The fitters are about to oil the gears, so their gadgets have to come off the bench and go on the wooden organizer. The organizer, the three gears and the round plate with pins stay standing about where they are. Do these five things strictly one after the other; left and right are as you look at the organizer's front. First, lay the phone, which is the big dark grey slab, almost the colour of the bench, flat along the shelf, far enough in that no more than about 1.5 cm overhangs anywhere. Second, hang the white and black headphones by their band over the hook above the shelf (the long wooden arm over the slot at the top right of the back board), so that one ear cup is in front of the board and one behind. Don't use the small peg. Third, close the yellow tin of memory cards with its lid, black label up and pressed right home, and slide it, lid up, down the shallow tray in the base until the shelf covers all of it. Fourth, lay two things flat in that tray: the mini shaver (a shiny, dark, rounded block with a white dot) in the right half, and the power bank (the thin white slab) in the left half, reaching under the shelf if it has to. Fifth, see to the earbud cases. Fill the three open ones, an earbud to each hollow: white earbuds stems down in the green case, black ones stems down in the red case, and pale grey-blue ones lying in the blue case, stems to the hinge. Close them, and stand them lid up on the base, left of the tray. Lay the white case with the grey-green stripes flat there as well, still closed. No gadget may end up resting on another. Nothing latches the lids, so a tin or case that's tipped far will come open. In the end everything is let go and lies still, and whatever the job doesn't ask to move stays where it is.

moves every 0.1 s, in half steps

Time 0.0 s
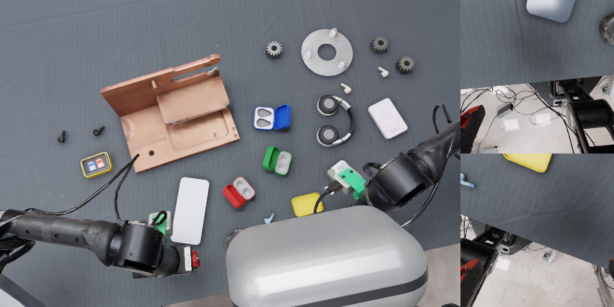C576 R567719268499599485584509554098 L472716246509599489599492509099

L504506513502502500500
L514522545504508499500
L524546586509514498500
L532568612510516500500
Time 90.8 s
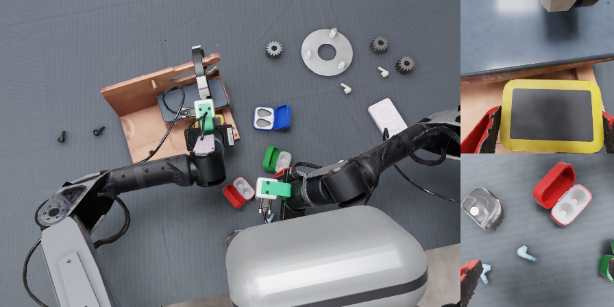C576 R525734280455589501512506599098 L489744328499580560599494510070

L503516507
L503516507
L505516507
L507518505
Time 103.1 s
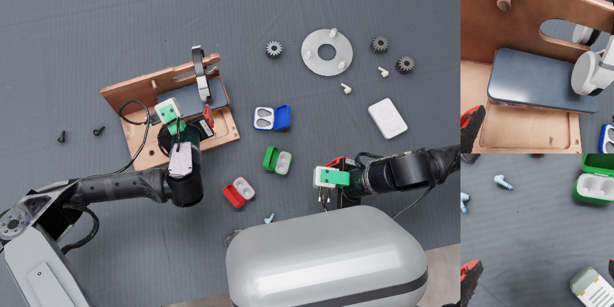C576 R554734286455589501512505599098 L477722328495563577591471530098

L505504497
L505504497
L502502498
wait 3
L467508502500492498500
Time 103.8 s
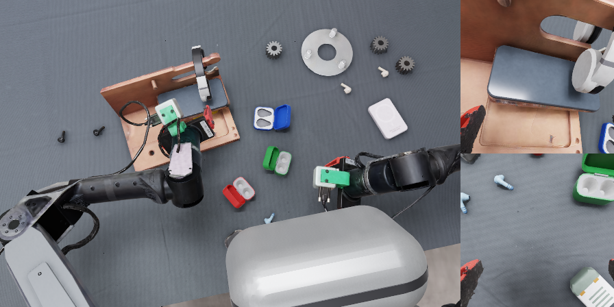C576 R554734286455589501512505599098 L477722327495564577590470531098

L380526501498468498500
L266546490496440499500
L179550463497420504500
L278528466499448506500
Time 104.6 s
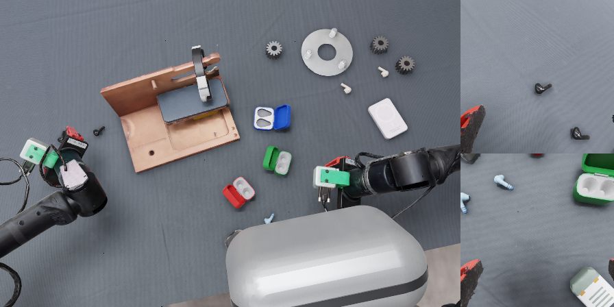C576 R554734286455589501512505599098 L401732312447563556551470581098

L479500492
L503500505
L501500504
L502500502
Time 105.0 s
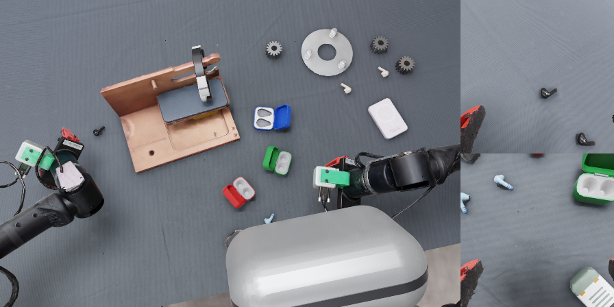C576 R554734286455589501512505599098 L400732311447563556550470581098

L500498502
hold
R507504516500508500500
R528516558500530500500
R564532614500560498500
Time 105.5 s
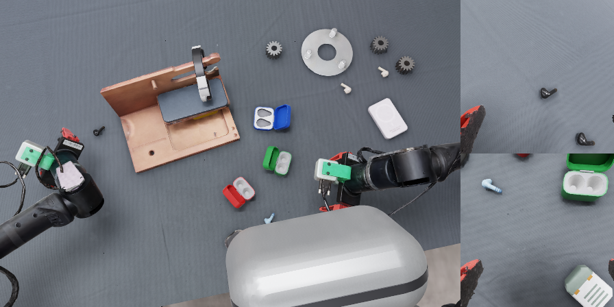C576 R556735292454589506525506597098 L400732311447563556550470581098

R610546658503582496500
R652548672505592497500
R688542664509592496500
R700530638511584496500
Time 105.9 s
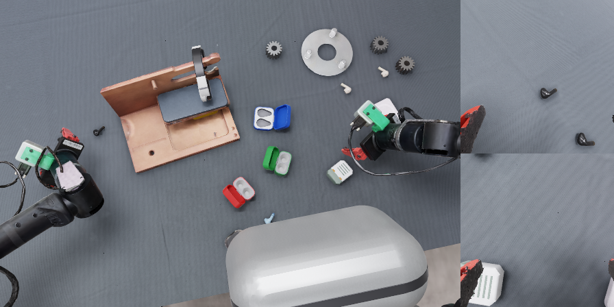C576 R582743324466588534576504565098 L400732311447563556550470581098

R680520602509566496500
R627510559507540495500
R563504524503518496500
R520502504
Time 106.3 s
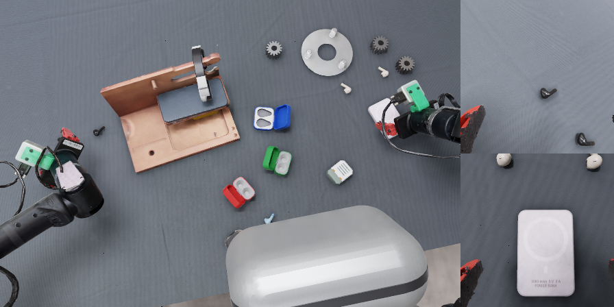C576 R603745335478587544590500544098 L400732311447563556550470581098

hold
hold
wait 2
R502510502500500500488
R500518502500500500488
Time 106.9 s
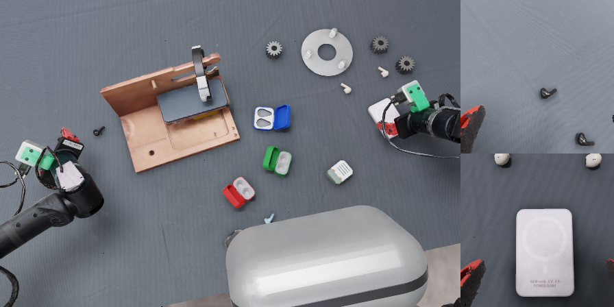C576 R604746335478587544590500544090 L400732311447563556550470581098

R498522502500500500493
R494522499
R498522502
R498522502
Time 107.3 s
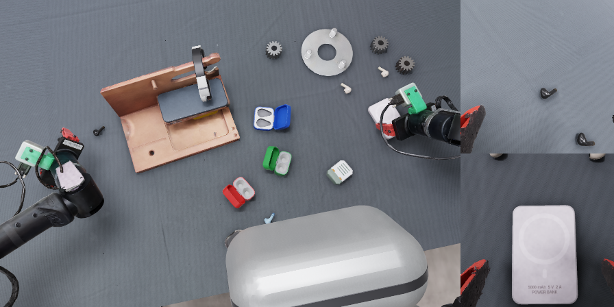C576 R604750335478587544590500544087 L400732311447563556550470581098

R498520502
R493518503
R493518505
R493518505
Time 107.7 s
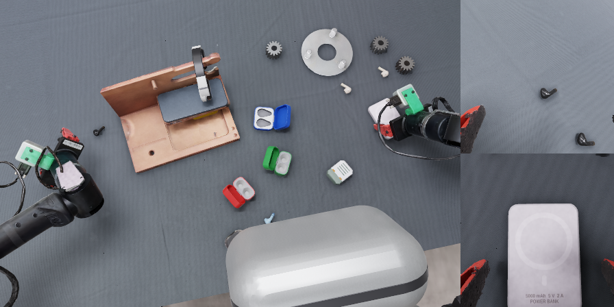C576 R603753336478587544590500544087 L400732311447563556550470581098

R493518505
R493518505
R493510503
R494504501
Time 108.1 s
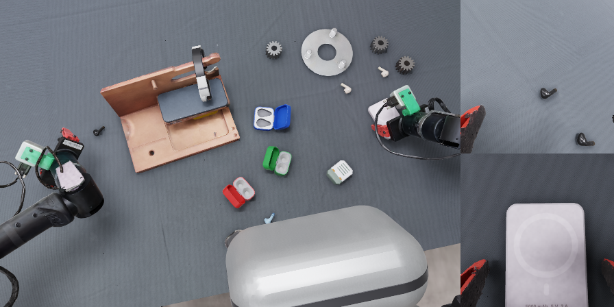C576 R603755337478587544590500544087 L400732311447563556550470581098

R498502502
R498500502
R498500502502498500460
R498500502502498500460
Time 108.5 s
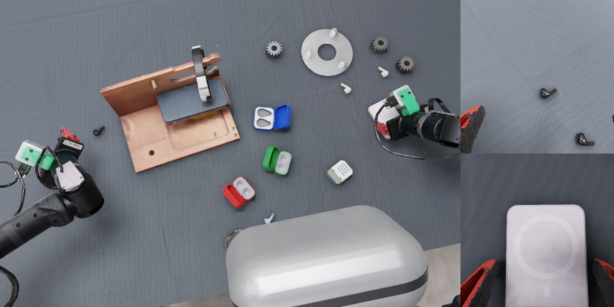C576 R603755337478587545590500544068 L400732311447563556550470581098

R498500500500500500460
R498502500500500500460
R498500500500500500460
R498500500500500500460
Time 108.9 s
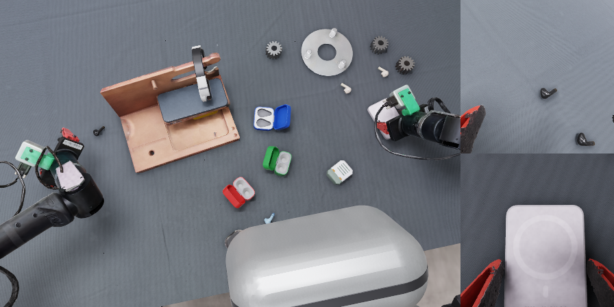C576 R603755337478587545590500544063 L400732311447563556550470581098

R498480500
R498460500
R481436494
R472414497
